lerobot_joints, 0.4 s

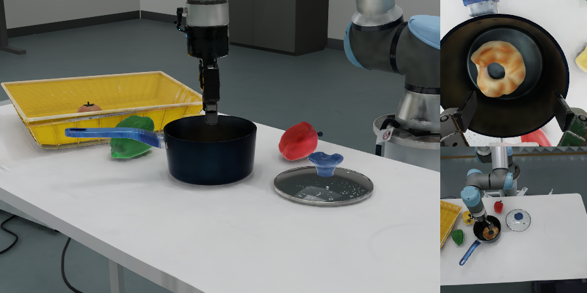R joints 120 -106 -104 -60 90 40, 549 167 103, 0 1 -100, -18 -98 -1, 86. Camera 835 1411 479, -23 -92 -32, -97 24 -1
{"j1.pos": 120.3, "j2.pos": -106.4, "j3.pos": -104.1, "j4.pos": -59.7, "j5.pos": 90.4, "j6.pos": 40.3, "grip.pos": 98}

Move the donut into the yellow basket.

{"j1.pos": 120.5, "j2.pos": -107.4, "j3.pos": -104.7, "j4.pos": -58.4, "j5.pos": 90.0, "j6.pos": 40.5, "grip.pos": 54}
